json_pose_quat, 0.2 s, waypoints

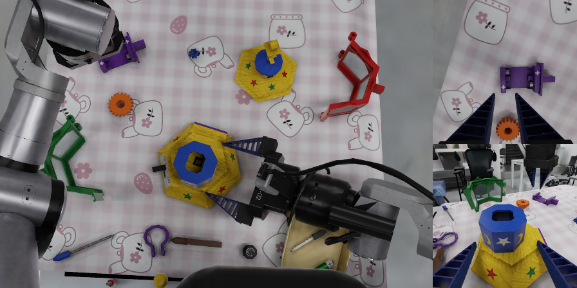R 308 15 76, 29 92 -25, 95 -30 0, 95. L 528 255 64, 24 9 -97, 39 -92 1, 33. Camera 162 15 968, 21 1 -98, 3 -100 0
{"right": {"position": [0.308, 0.015, 0.076], "rotation": [0.363, -0.637, -0.465, -0.496], "gripper": 0.095}, "left": {"position": [0.528, 0.255, 0.064], "rotation": [0.020, -0.972, -0.196, -0.128], "gripper": 0.033}}

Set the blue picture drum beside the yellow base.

{"right": {"position": [0.304, 0.019, 0.074], "rotation": [0.363, -0.639, -0.469, -0.490]}, "left": {"position": [0.528, 0.257, 0.065], "rotation": [0.024, -0.972, -0.197, -0.129]}}
